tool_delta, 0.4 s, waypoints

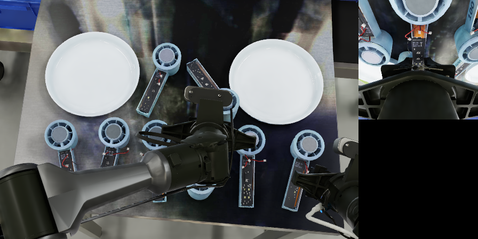R 271 757 171, 4 87 48, -96 -10 27, 45. L 62 788 276, 8 86 50, -99 1 13, 19. Camera 859, 1 94 35, 100 -1 0

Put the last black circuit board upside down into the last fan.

R481509504499490493501 L488495496503494505496
